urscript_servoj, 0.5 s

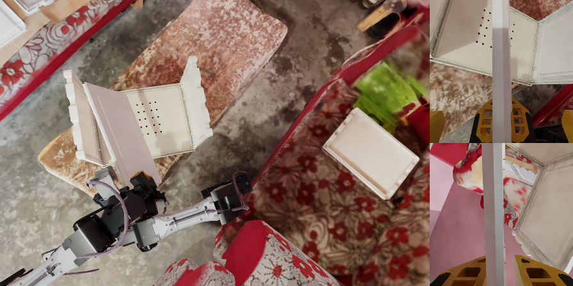R joints 89 105 86 -87 73 -102, 165 -3 235, 95 -9 -28, -5 89 -45, 15. L joints -73 76 91 -70 -26 -76, 161 38 316, 58 -35 -74, 5 -89 46, 93. Camera 97 -22 1249, 9 -24 -97, -36 -91 20
servoj([1.5505, 1.8388, 1.5084, -1.5102, 1.2784, -1.7812]) # right
rq_move(215) # right
servoj([-1.2769, 1.3352, 1.5933, -1.2284, -0.4610, -1.3267]) # left
rq_move(4) # left

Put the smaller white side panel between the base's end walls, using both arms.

servoj([1.5505, 1.8425, 1.5144, -1.5172, 1.2784, -1.7768]) # right
rq_move(255) # right
servoj([-1.2572, 1.3519, 1.5585, -1.2142, -0.4449, -1.3117]) # left
rq_move(0) # left
